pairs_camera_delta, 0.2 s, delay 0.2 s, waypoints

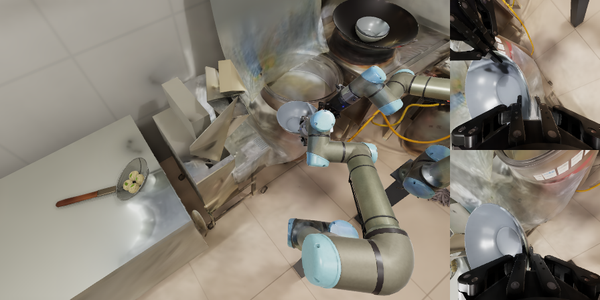R 450 -150 1168, -42 45 79, 89 38 26, 5. L 357 -77 1131, 7 7 99, 4 100 -8, 26. Camera 1122, -9 -55 -83

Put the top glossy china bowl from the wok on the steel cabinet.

R: position x=+0 y=+0 z=+0 rotation rx=+0.1 ry=+0.2 rz=+0.0 grip=-5 | L: position x=+0 y=+0 z=+0 rotation rx=+0.0 ry=-0.1 rz=+0.0 grip=-26
